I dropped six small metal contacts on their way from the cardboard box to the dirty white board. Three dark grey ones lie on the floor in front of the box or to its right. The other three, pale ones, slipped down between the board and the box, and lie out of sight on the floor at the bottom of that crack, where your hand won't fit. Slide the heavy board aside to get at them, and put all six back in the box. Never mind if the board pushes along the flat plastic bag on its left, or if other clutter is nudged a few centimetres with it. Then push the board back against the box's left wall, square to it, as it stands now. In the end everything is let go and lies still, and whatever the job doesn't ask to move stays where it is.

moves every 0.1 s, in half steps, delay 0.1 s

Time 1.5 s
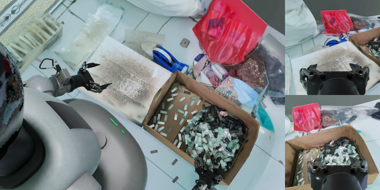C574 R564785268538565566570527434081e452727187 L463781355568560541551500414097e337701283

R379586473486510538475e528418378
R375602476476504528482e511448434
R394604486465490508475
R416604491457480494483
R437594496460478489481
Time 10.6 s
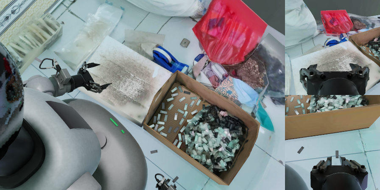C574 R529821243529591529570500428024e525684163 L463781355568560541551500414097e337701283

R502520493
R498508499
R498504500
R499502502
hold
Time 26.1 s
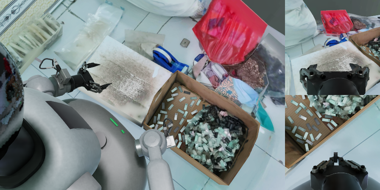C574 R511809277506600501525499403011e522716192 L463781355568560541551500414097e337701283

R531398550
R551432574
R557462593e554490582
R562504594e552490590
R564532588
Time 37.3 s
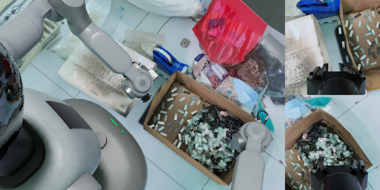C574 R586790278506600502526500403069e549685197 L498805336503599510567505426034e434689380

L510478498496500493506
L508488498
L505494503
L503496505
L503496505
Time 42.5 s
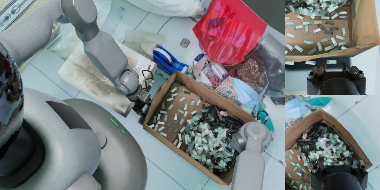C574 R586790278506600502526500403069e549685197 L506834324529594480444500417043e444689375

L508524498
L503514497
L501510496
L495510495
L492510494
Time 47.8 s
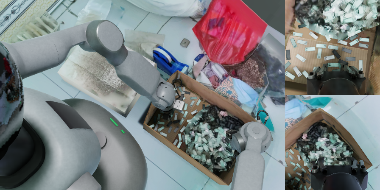C574 R586790278506600502526500403069e549685197 L534835318521597491462500407032e464695354

hold
L502500500500500500514
L502500500500500500514
L496468501500500500511
L492438502
L492392500
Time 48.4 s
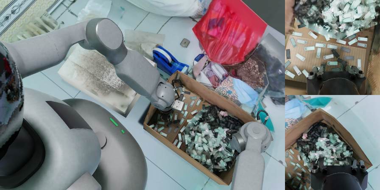C574 R586790278506600502526500403069e549685197 L533832318520598492462500407044e463692356

L486366493
L482354492
L478356493
L461392528497512495500
L446424558494522491500
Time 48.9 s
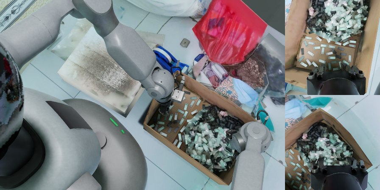C574 R586790278506600502526500403069e549685197 L528800320521597491461500408044e456673373

L420468597494526491500e426412567
L417488608493528489500e423420555
L422520603496524493500
L438542585497522495500
L471572542497512497500
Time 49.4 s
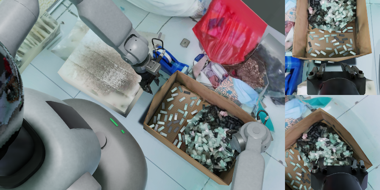C574 R586790278506600502526500403069e549685197 L510797342527594478438500421044e440659386

L496596519
L505584495
L510560500e508556484
L512534507e500536492
L508520500
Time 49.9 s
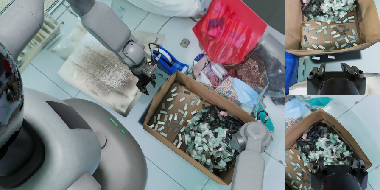C574 R586790278506600502526500403069e549685197 L510815343527594478438499422044e441669384

L509506502
L506500501
L504498501
L504498501
L504498501
L504498501
L502498501
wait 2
L509522496
L517544492
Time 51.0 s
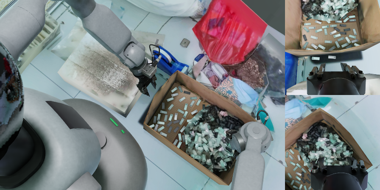C574 R586790278506600502526500403069e549685197 L511817343527594479438500421044e443675381

L521576483
L527596483
L523584486
L522562497e505564462
L518534506e495542479
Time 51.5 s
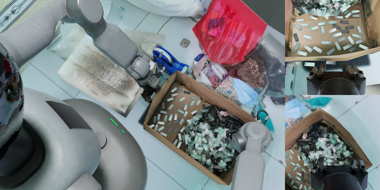C574 R586790278506600502526500403069e549685197 L517835338527594478437500422044e449688373

L509522502
L504512501
L502508500
L498508499
L493508498
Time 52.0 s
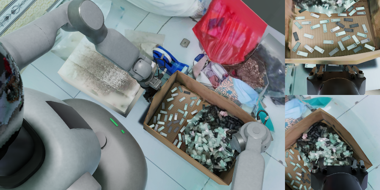C574 R586790278506600502526500403069e549685197 L518838339527594479438500421044e448693370

L491510496500502502487
L489510496500500502487e485516499
L487510497500500502480e482516500
L500500500500500500487
L500500500500500500492
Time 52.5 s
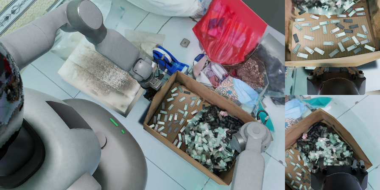C574 R586790278506600502526500403069e549685197 L519838338528593478438500422024e447693370

L505494505
L505494505
L501500504
L492510502500498502500
L490512500500498502510
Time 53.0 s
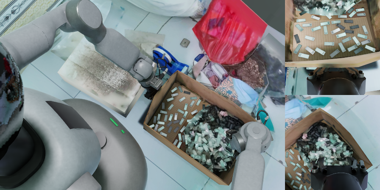C574 R586790278506600502526500403069e549685197 L519838339528594479438501422022e447694370

L490510500500498502510
L489508498500500502496
L486510495499500502493
L491498498499500502494e487506505
L494488501e486500510
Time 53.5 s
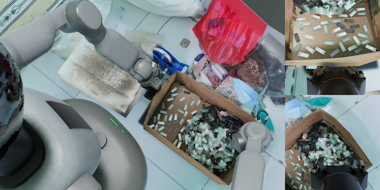C574 R586790278506600502526500403069e549685197 L519838339528594479438501422023e446694370

L496484501
L500482500
L501488504
L499496504
hold
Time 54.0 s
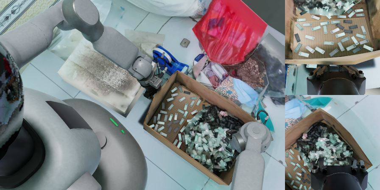C574 R586790278506600502526500403069e549685197 L518836339527594478438500422022e444692373

hold
L492472508502500500506
L485444514502500500506
L479414517500500500515
L472400513498500500512
L478416509498502500513
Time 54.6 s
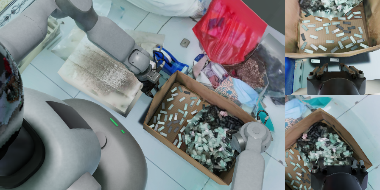C574 R586790278506600502526500403069e549685197 L514824343527594480439501421033e440685379

L484440502498502500507
L487466497498502500505e479482515
L490482500e484488510
L496492499
L498496499
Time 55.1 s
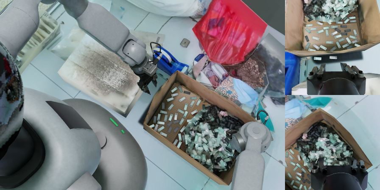C574 R586790278506600502526500403069e549685197 L512812344527594479438500422043e434676385

hold
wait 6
L505528495
L512554489
L517592477500498500500
L522612478
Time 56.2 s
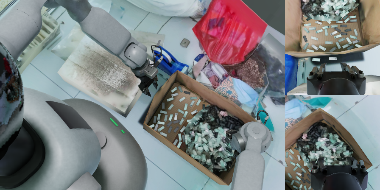C574 R586790278506600502526500403069e549685197 L513819343527594478438500422043e436681382

L521598485
L521574495502496500500
L517544504e507542470
L510526498e499530480
L506512499
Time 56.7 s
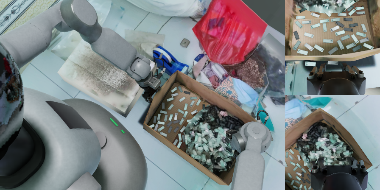C574 R586790278506600502526500403069e549685197 L517838339527594480439500421043e443695372

L505508497
L499508494
L494512493
L490512494500502502488
L500500500500500500488
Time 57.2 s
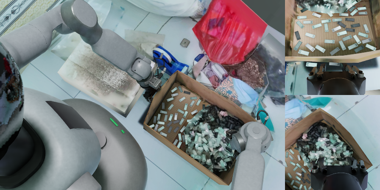C574 R586790278506600502526500403069e549685197 L518838340528594480440501420041e442696371

L500500500500500500491
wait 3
L497506497
L494510493
L492512492
L490514492
L488514493500502502489
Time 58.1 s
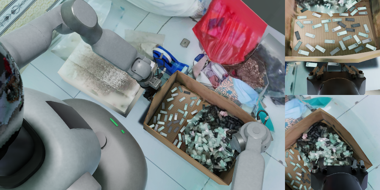C574 R586790278506600502526500403069e549685197 L518838339528594480440501420033e442697371

L487514491499502502489
L488502495500502502490e490504502
L491490498500500502490
L491486496499500502490
L503482497
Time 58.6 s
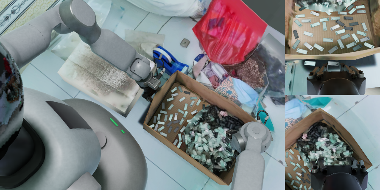C574 R586790278506600502526500403069e549685197 L516838339527594480439500421032e441696372

L506486499
L503494497
hold
L504498499
L504498499
L503498497
L503498497
L504498499
L504498499
L504498499
L504498499
L504498499
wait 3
L493472504500496500490
L484446512500494502490
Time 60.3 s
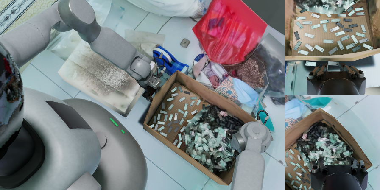C574 R586790278506600502526500403069e549685197 L516835339527594480440500420032e439693375

L479416517500492502490
L476400512500490502490
L472392511500490502490
L471392507500492500490
L475392506500490500490
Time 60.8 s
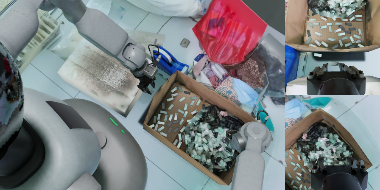C574 R586790278506600502526500403069e549685197 L510814346526595484447500415032e430681385

L478394503499490502490
L516416480499490502490e507452511
L550440461500488502490e548472495
L572474442503490503490
L582494437503490503490
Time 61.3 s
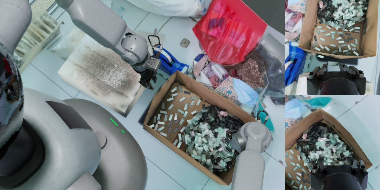C574 R586790278506600502526500403069e549685197 L515793341525596487458499409032e431671387

L588518440502490501490e608512452
L585536451503488503490e602520443
L560570475503488505490
L540596488503488503490
L525612500503486503490
